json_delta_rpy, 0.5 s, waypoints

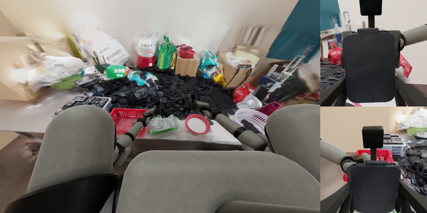R 493 -46 249, 2 100 1, 100 -2 -1, 54. L 492 -34 220, -1 -96 27, -100 1 -1, 54. Base. Camera 64 58 677, 70 0 -72, 0 -100 0

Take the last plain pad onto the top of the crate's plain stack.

{"right": {"rotation": {"roll": 0.1, "pitch": 0.0, "yaw": 0.1}, "grip": 0.48}, "left": {"position": {"x": 0.1, "y": -0.1, "z": 0.0}, "rotation": {"roll": 0.0, "pitch": -0.1, "yaw": 0.0}, "grip": 0.49}, "base": {"forward": 19.8, "left": -14.9, "turn_left": 0.0}}
